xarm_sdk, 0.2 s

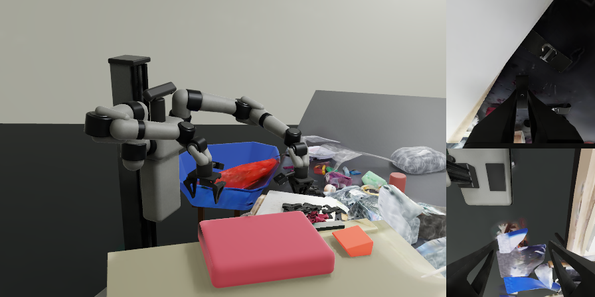R 344 -177 107, -1 1 -100, 100 1 -1, 89. L 569 173 12, -1 0 -100, -76 65 1, 17. Base. Camera 1113 -1477 841, -44 83 -34, 88 47 0
right.set_servo_cartesian([343.7, -176.6, 106.6, -179.7, -0.5, 90.7])
right.set_gripper_position(844)
left.set_servo_cartesian([568.7, 173.3, 12.3, 179.3, -0.4, -130.2])
left.set_gripper_position(156)
base.move(0.0, 0.0, 0.0)

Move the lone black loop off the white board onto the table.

right.set_servo_cartesian([343.4, -176.5, 106.4, -179.6, -0.5, 90.7])
right.set_gripper_position(842)
left.set_servo_cartesian([570.2, 173.5, 12.0, 179.5, -0.5, -130.2])
left.set_gripper_position(87)
